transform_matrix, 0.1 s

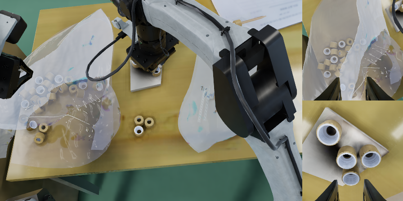R 357 36 50, -1 -2 -100, 70 -71 0, 29. L 259 279 209, 45 -18 -87, -35 -94 1, 29. Camera 0 1 700, 38 6 -92, 3 -100 -5
right matrix: 0.714 0.700 -0.015 0.357 0.699 -0.715 -0.016 0.036 -0.022 0.001 -1.000 0.050; gripper: 0.029
left matrix: 0.820 -0.352 0.451 0.259 -0.302 -0.936 -0.181 0.279 0.486 0.012 -0.874 0.209; gripper: 0.029

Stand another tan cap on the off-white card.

right matrix: 0.760 0.649 0.018 0.329 0.650 -0.760 -0.017 0.039 0.003 0.025 -1.000 0.068; gripper: 0.028
left matrix: 0.820 -0.352 0.451 0.258 -0.302 -0.936 -0.181 0.279 0.486 0.012 -0.874 0.209; gripper: 0.028
